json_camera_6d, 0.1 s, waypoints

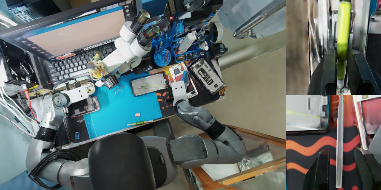R 135 -9 817, -12 -45 88, 98 -20 3, 22. L -281 -5 816, 19 -20 96, 32 94 13, 10. Camera 851, 2 -4 -100
{"right": {"position": [0.135, -0.009, 0.817], "rotation": [-0.164, -0.870, -0.465, 0.979, -0.202, 0.033], "gripper": 0.022}, "left": {"position": [-0.281, -0.005, 0.816], "rotation": [0.930, -0.279, -0.240, 0.316, 0.940, 0.130], "gripper": 0.010}}

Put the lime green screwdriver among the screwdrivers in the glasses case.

{"right": {"position": [0.135, -0.009, 0.817], "rotation": [-0.168, -0.864, -0.475, 0.977, -0.210, 0.036], "gripper": 0.022}, "left": {"position": [-0.281, -0.005, 0.816], "rotation": [0.933, -0.271, -0.235, 0.308, 0.942, 0.134], "gripper": 0.023}}
